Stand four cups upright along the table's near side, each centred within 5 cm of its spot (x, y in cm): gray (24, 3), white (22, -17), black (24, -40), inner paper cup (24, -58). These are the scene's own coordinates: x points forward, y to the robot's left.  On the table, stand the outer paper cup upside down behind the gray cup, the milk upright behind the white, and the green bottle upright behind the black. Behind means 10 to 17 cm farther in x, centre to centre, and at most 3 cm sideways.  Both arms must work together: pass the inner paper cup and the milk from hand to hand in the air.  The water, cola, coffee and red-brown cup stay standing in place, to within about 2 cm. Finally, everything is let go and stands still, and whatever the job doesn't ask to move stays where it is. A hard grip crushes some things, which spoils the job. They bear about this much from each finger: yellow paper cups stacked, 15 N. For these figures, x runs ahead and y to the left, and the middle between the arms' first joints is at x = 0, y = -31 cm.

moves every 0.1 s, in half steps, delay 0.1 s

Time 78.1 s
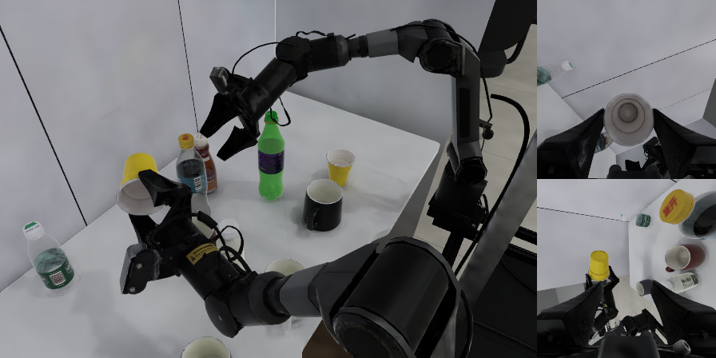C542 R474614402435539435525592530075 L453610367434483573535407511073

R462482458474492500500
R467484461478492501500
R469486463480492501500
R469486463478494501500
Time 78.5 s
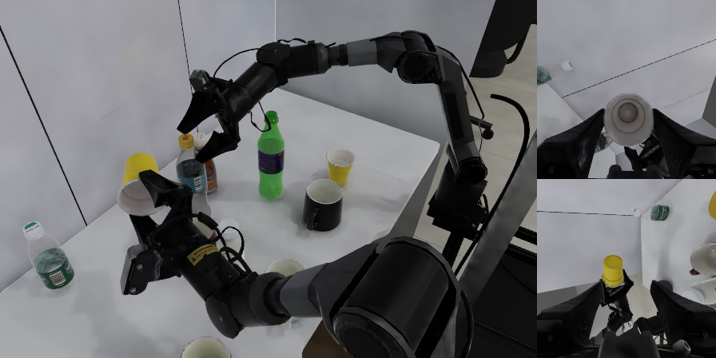C542 R466610397436529429522596518075 L453610366434483573535407510073

R477490466480494499500
R480494469484494500500
R486496472486494500500
R488498474488494498500
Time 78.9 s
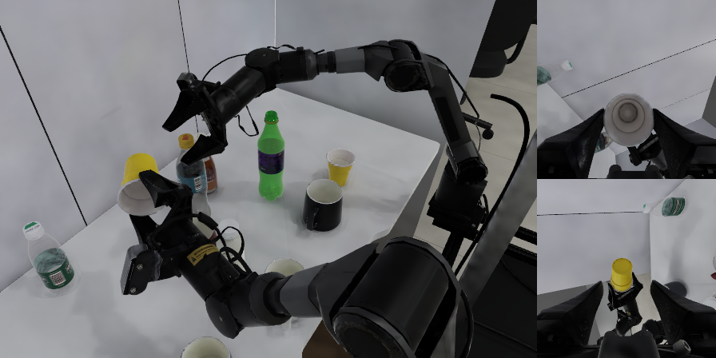C542 R462608394436521426520597511075 L453610366434483573535407510073

R490498474488494498500
R492498475488494498500
R491498477488494498500
R493500477490494499500
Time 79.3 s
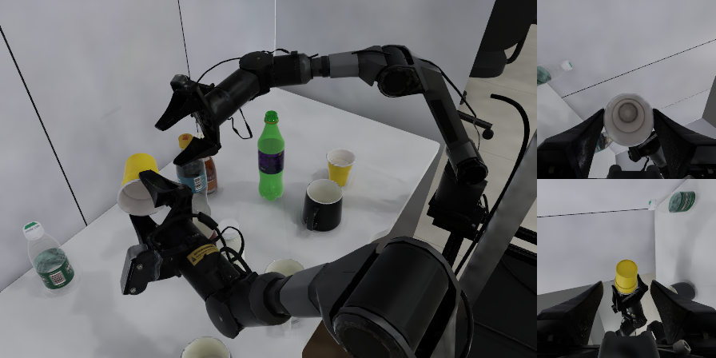C542 R459607392436517425519598506075 L453610366434483573535407510073

R497502481494494497500
R500504484496496497500
R504506484496496497500
R504508484
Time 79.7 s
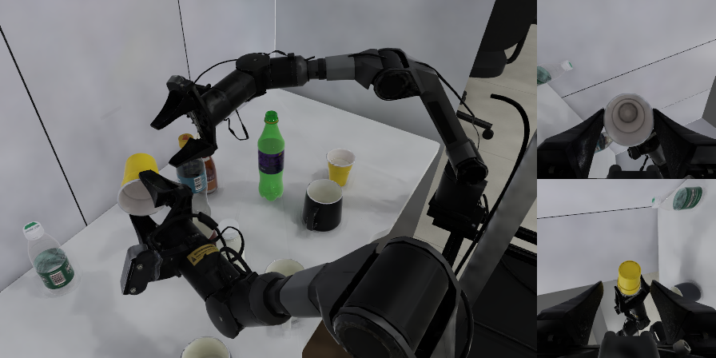C542 R459606391437516424519598504075 L453610366434483573535407510073

R504508486
R504510486
R504508488
R503508492
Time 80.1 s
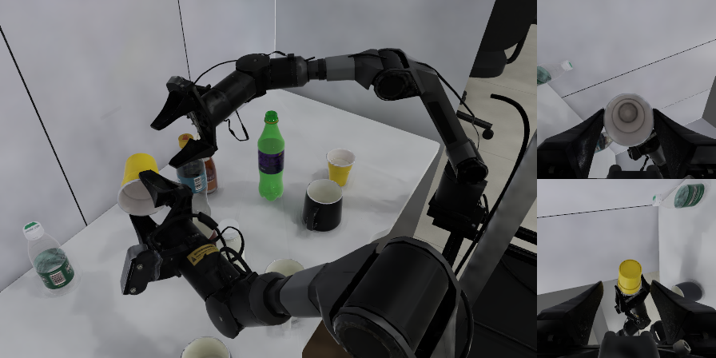C542 R459606390437515424519598503075 L453610366434483573535407510073

R501506496
R500504498
hold
hold
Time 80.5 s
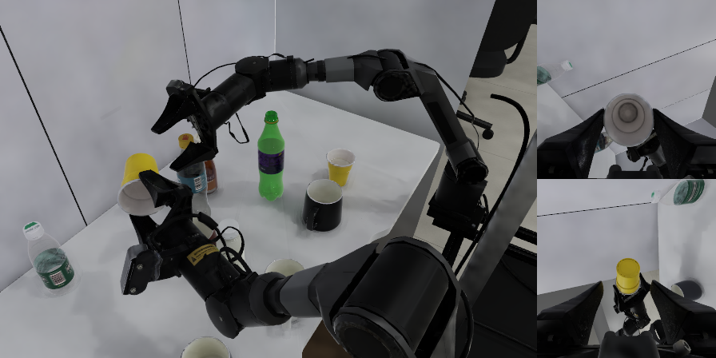C542 R459607390438515423520598503075 L453610366434483573535407510073

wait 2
R490504486500502500495
R480508471500504500495
R469508461500504500495
R467504465500506500495
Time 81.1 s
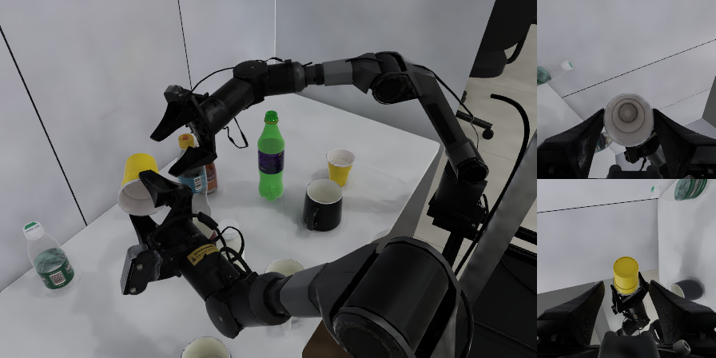C542 R458609385439515422521598503069 L453610366434483573535407510073

R469502475500506500500
R474502484502506500500
R479500491502506500500
R481498493502506500500
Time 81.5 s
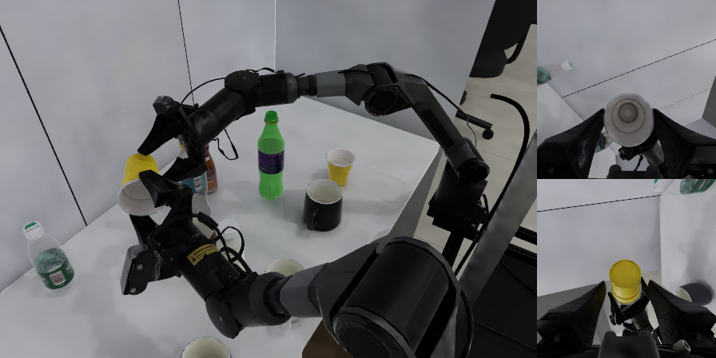C542 R454610380438515423521598502066 L453610366434483573535407510073

R483498493
R483498493
R483498491
R483498493
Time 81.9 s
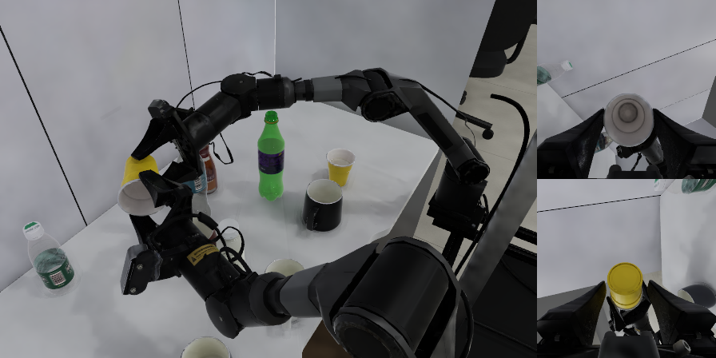C542 R452610378438515423521598502066 L453610366434483573535407510073

R486498498502504500495
R492496503502504500495
R493496505502504502495
R493494505502504502495
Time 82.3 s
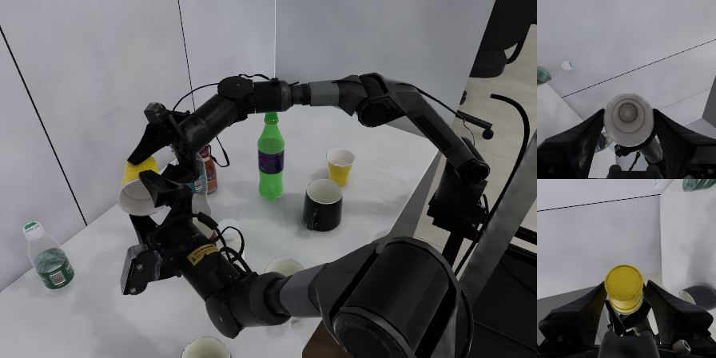C542 R451611377438516423522598502060 L453610366434483573535407510073

R495494505502504502495
R495494505502504502495
R495496505502504502495
R495498505
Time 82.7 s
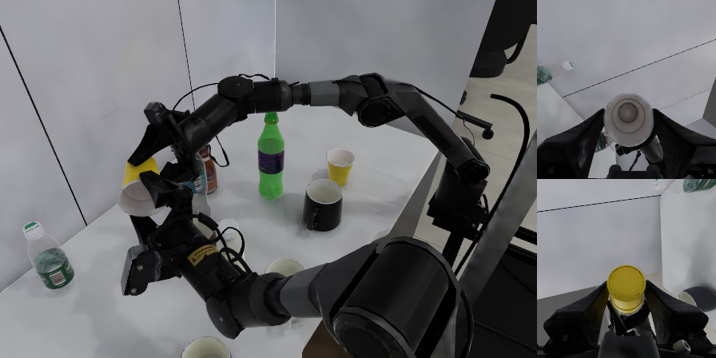C542 R451610377438515423521598502055 L453610366434483573535407511073

R497498506
R497498506
R497498504
hold
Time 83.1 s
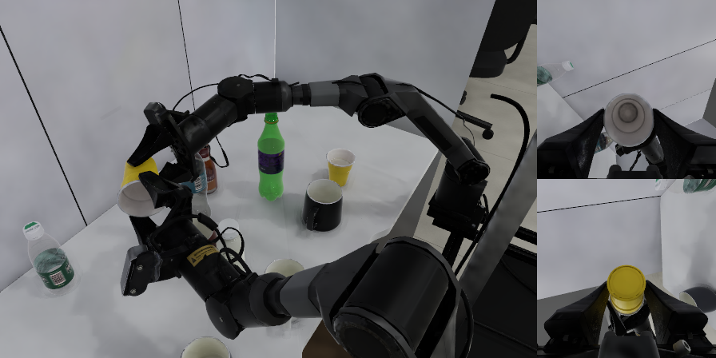C542 R451610377437515424521598502055 L453610366433483573535407511073

hold
hold
L500498500500500500517
L500500500500500500517
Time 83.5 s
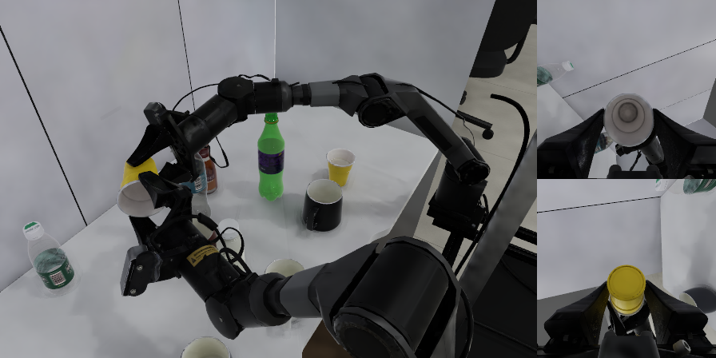C542 R450611377437516424521598503055 L453610366433483573535407511080

L512504486500500500509
R505498497 L524506471
R503508490510496501500 L541514453
R502518484519494507500 L551518443
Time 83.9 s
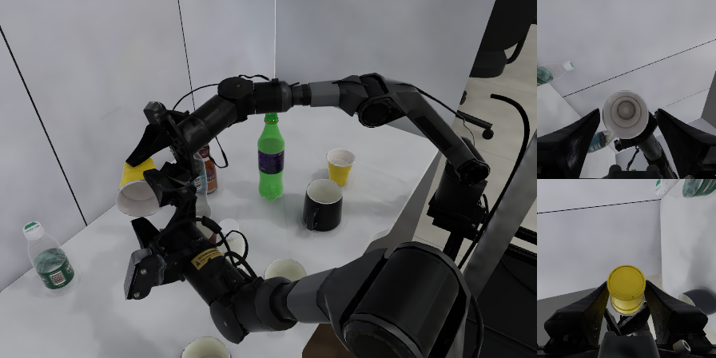C542 R450611377436516425520598504055 L456610363434483573535407510089

R499528478531492511500 L547504440489492505500
R494542471536492513500 L541490441479486507500
R495554463542490514500 L515480454466480509500
R496560461544490515500 L493480465458476510500
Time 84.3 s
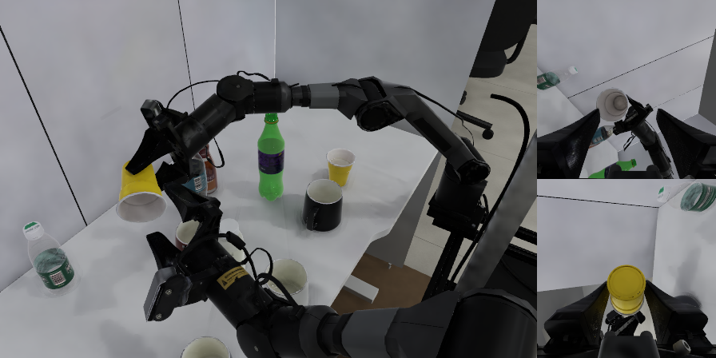C542 R449614375437525427511596524055 L464607354431484570539410518089

R495560463544490516500 L477480476458478510500
R495558465544492516500 L472474482460480510500
R493558467544492518500 L480486487475488504500
R490556468544494520500 L489496492486492502500
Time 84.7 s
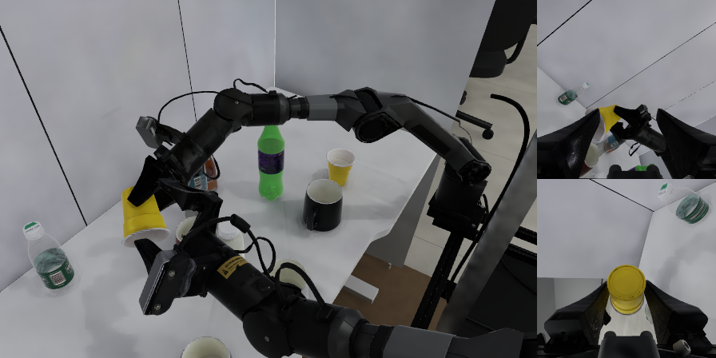C542 R449623369438538431501588547055 L461603351425494566541418539089

R488556468544494520500 L493502495494496499500
R488556470544494520500 L496502497
R488556470544492520500 L496500497
R488556472544492520500
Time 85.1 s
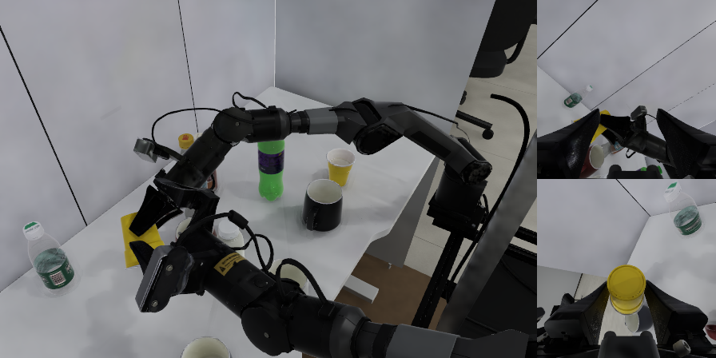C542 R449631364437547438488573567055 L460603350424495565541419541089

R488558474541492522500
R488558474541492522500
R488558474541492522500
R490560472543492522500
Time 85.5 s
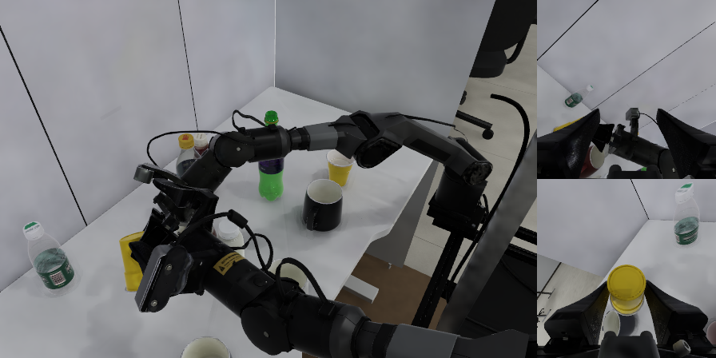C542 R448639359434553446476554581055 L460603350424496565541419542089

R490560472543492522500
R488558472541490524500
R488564472541490522500
R488568474541490522500
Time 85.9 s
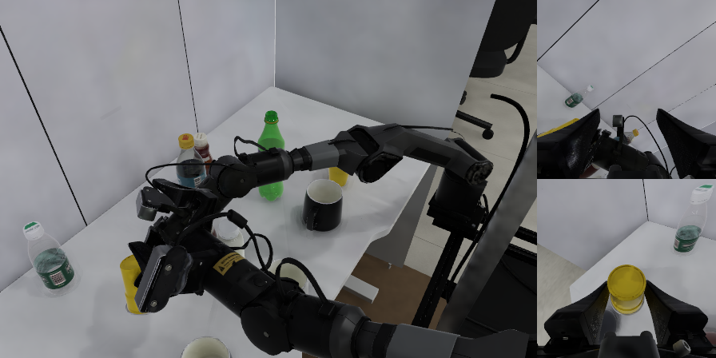C542 R447649355431556455466529589055 L460603350424496565541419542089

R489576478540492520500
R491574480536494519500
R492554487524496514500
R493550491515498508500
